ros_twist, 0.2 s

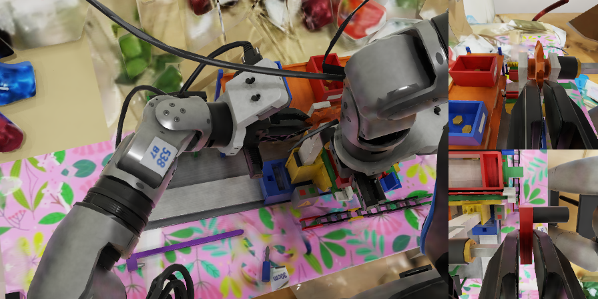R 185 -63 205, -1 -24 -97, -100 4 0, 10. L 267 -28 199, -4 -96 -28, -100 4 0, 5. Camera 20 194 715, 40 -21 -89, -28 -95 10

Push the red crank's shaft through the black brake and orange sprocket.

right_twist: {linear: {x: 0.013, y: 0.001, z: -0.001}, angular: {x: 0.00, y: 0.00, z: 0.00}}
right_gripper: {position: 0.000}
left_twist: {linear: {x: 0.001, y: 0.000, z: 0.002}, angular: {x: -0.01, y: -0.01, z: 0.01}}
left_gripper: {position: 0.000}
